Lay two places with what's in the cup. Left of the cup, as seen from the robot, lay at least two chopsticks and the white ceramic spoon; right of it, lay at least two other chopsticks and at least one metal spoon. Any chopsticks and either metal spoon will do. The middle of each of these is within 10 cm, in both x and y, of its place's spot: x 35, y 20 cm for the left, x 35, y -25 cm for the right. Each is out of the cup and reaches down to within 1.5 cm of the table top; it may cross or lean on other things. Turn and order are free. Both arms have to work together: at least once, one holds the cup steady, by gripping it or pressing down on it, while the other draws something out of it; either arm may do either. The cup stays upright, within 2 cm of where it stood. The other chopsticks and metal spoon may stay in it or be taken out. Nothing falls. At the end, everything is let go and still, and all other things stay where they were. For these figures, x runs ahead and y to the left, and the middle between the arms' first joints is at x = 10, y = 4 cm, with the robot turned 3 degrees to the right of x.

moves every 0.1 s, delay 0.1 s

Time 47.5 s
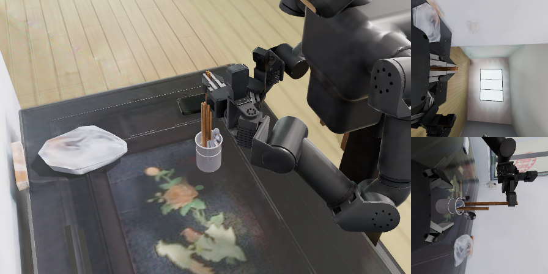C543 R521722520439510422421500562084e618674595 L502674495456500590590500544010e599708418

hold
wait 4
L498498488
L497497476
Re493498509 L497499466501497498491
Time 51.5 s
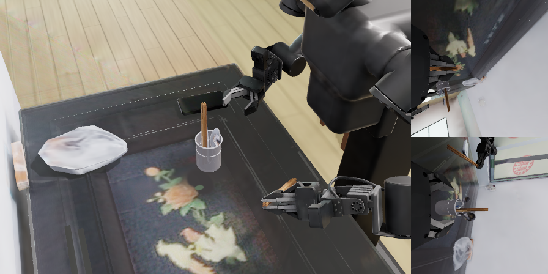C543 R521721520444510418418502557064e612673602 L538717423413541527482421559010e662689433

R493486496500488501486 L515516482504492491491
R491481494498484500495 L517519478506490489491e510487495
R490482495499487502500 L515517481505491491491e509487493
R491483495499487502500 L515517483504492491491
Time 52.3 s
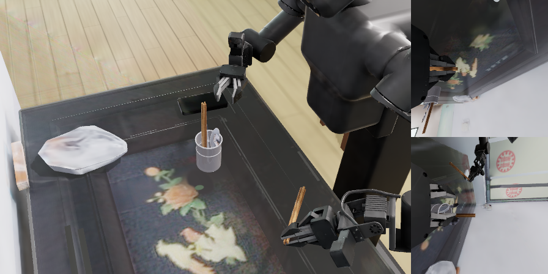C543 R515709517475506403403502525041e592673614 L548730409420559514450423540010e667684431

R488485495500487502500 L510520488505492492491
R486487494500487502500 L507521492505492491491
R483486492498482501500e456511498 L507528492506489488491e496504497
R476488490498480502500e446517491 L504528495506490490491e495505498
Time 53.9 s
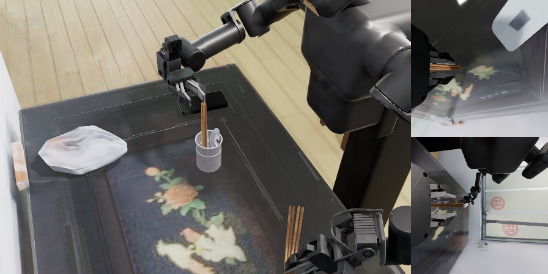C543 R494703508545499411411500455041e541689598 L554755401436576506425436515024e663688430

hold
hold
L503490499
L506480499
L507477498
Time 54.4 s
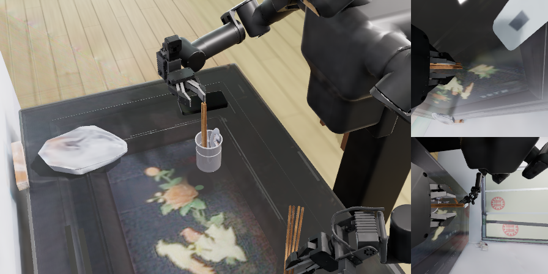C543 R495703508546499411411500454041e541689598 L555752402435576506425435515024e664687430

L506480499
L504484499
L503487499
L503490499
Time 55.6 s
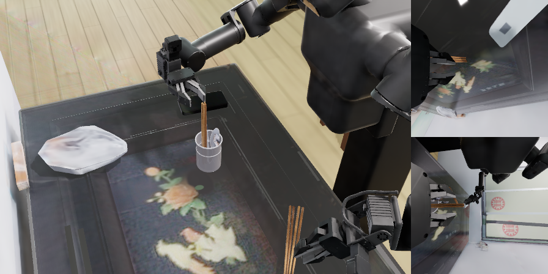C543 R495703508546499411411500454041e541689598 L558738401435576506425435515024e668681430

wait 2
R505501490500500500490
R511502480500500500490
R514502475500500500493
R514502475
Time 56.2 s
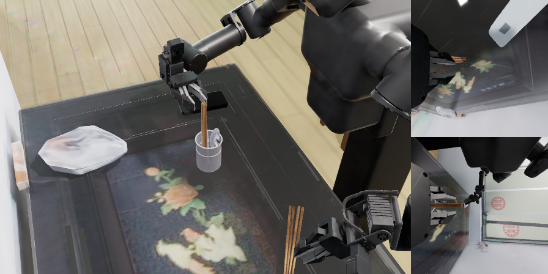C543 R497703504546500411411500454032e542690597 L558738401435576506425435515024e669681430

R511501481
R507500488
R502500495500500500470
R500500498500500500470
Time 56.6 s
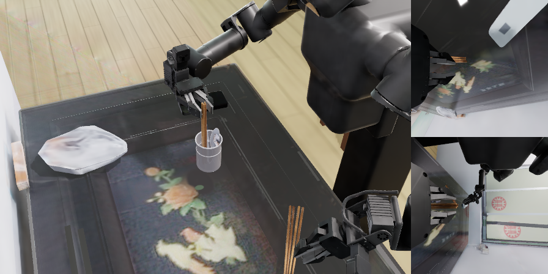C543 R501704496546500411411500454031e542692596 L558738401435576506425435515024e669681430

R499500500500501500481
R500500500500501500490
R500500500500501500491
R499500500500500500491
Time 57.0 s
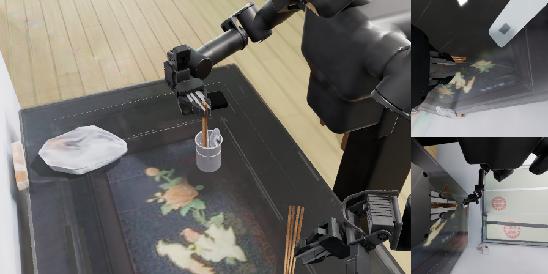C543 R501704495546500411411500454010e542692596 L558738401435576506425435515024e669681430

R499484501
R499467501
R500452500
R500448500e495487511
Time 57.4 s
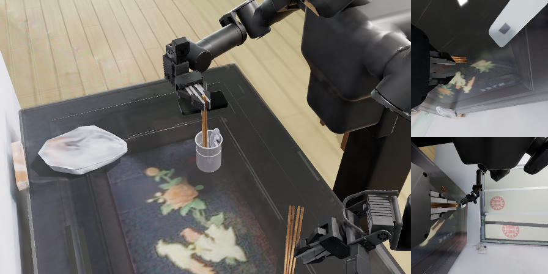C543 R501695495546499411411501454010e541689598 L558738401435576506425435515024e669681430

R500445501e494487509
R500444500
R500467500
R500490500
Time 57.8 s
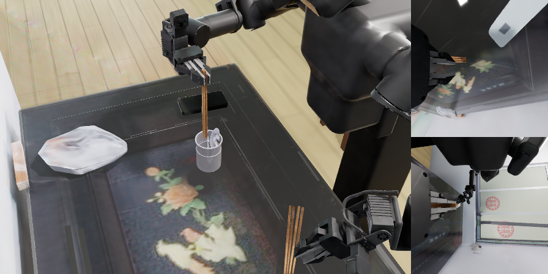C543 R501675495546499411411501454010e538684602 L558738401435576506425435515024e669681430

hold
hold
R492500504
R484500508
R476500512501503497491
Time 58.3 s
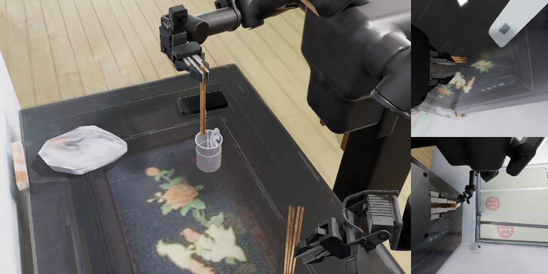C543 R499674497546500411411500454010e537683602 L558738401435576506425435515024e669681430

R472499514502506494491
R471500516505510491491
R471501516506512488491
R473506517507512487491
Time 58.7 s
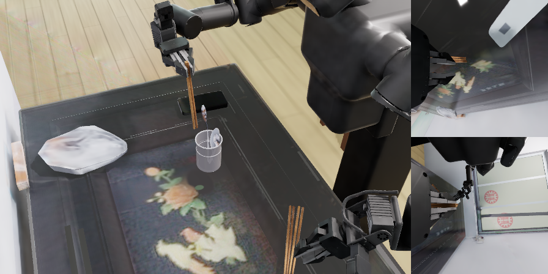C543 R488673502537499407408512464010e536680604 L558738401435576506425435515024e669681430

R473510518507513487491
R477515518507513487491e509495509
R481520518507513486491e511497508
R485523518507513486491
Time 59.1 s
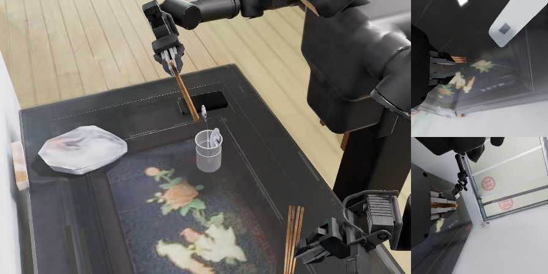C543 R478678508519504402407533483010e539676608 L558738401435576506425435515024e669681430

R488526518507513486491
R492528517507512486491
R496529516507512486491
R496529516507513486491
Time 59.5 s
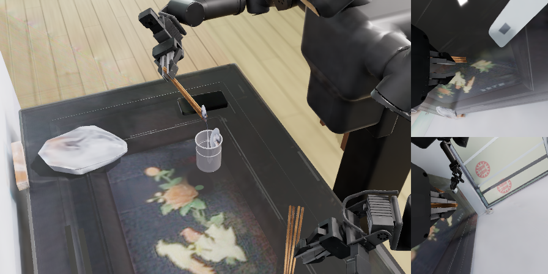C543 R473688515502511401415552504010e544675612 L558738401435576506425435515024e669681430

R497529515507512486491e517506502
R498529515507512486491e515508500
R497527514506513487491
R497527515506512487491
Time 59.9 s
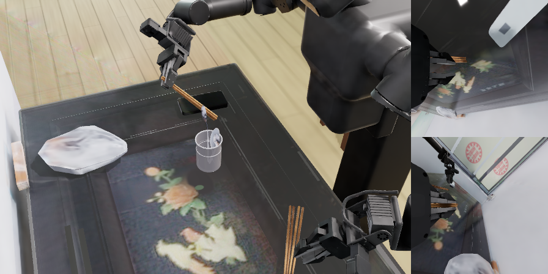C543 R471700521487523404430566526010e550676613 L558738401435576506425435515024e669681430

R497528515506512486491
R495529515506513487491
R496528515506513487491
R497528515506513486491
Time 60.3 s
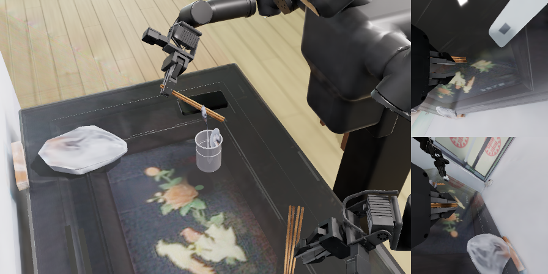C543 R470712527475536410450575544010e554678613 L558738401435576506425435515024e669681430

R496528516506513486491
R496529515506512486491
R497530514506512486491
R497530512506512487491e504512492
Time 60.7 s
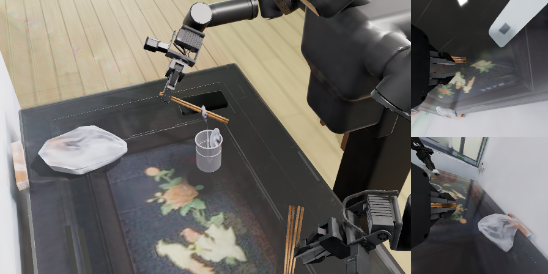C543 R468723533468550420475577558010e556680612 L558738401435576506425435515024e669681430

R497530511506513487491e503513491
R497529508506513486491
R497530508506513486491
R498528505506513487491
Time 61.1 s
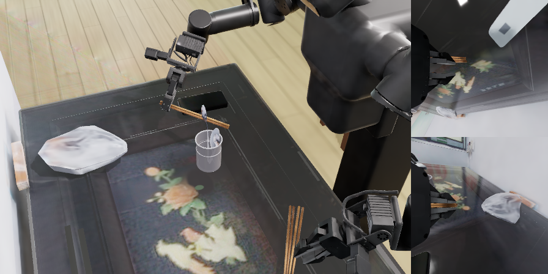C543 R467736538466565432502573568010e556684609 L558738401435576506425435515024e669681430

R499526503506513487491
R500522500504509490491
R500520500503507492491
R499519500501504496491
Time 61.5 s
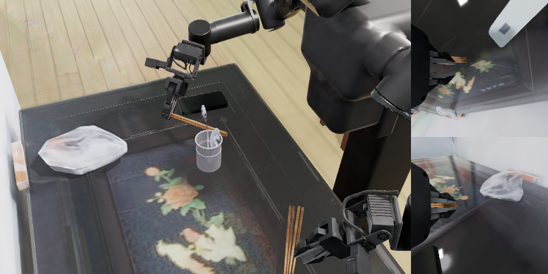C543 R467746539468576443525565572010e556687606 L558738401435576506425435515024e669681430

R499518499
R500514500
R500510499
R500505499500500500515
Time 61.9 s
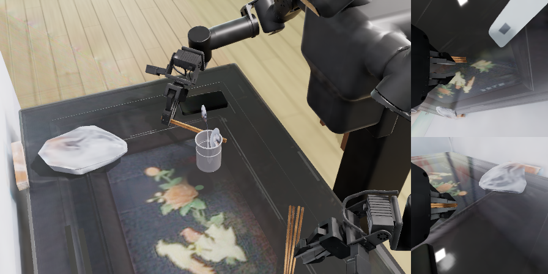C543 R466753539468576444528564572010e555689604 L558738401435576506425435515024e669681430

R500502500500500500515
R500501500500500500512
hold
hold
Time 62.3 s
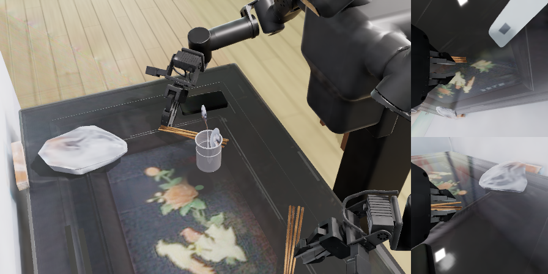C543 R466754539468577444528564572023e555689604 L558738401435576506425435515024e669681430

hold
hold
hold
hold
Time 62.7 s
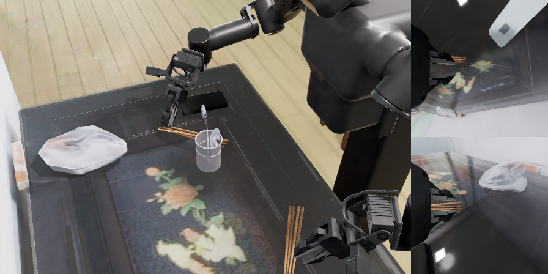C543 R466754539468577444528564572023e555689604 L558738401435576506425435515024e669681430

R502490503
R503480506
R503462509
R505450509
R502467506e507493507
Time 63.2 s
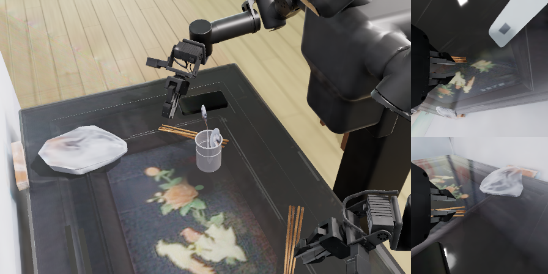C543 R468743541469576444528564571023e557686607 L558738401435576506425435515024e669681430

R500491504e503500500
hold
hold
hold
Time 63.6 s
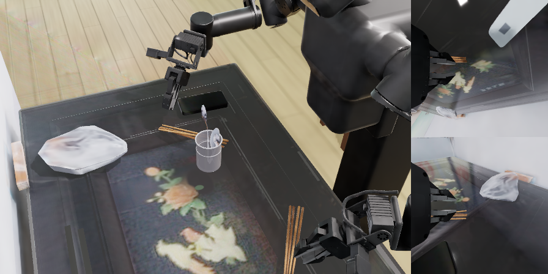C543 R468738542468576444528564572023e559685609 L558738401435576506425435515024e669681430

hold
R506498497501500504540
R512497494503499508540
R521494488503497512534
R525492487504496516516
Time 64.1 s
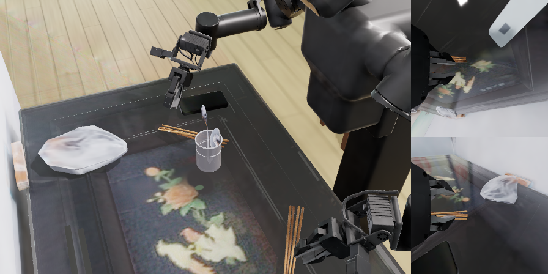C543 R471737541462575446521564574059e565686608 L558738401435576506425435515024e669681430

R529492486505496518507
R529493486505496518500
R529492485505496517500
R529492486505496517500
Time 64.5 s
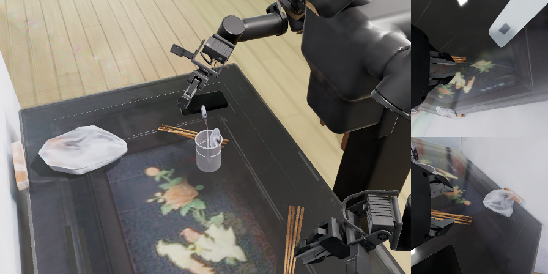C543 R481734536446567450499559580070e582688605 L558738401435576506425435515024e669681430

R529492485504496518500
R530494484504496517500
R531494483504496516500
R531493482505496516500
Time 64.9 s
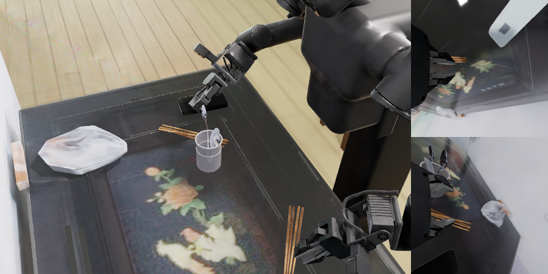C543 R491730531431554451479549584070e600685600 L558738401435576506425435515024e669681430

R530494481505496516500
R529495479504495516500
R526497477504495516500
R525499476504496516500
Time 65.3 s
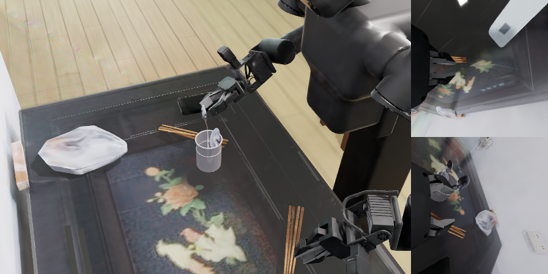C543 R501727524422538451462533586070e612680596 L558738401435576506425435515024e669681430

R522499473504496516500
R519499473504496516500
R510499483502497509500
R506501485502498507500e491507502
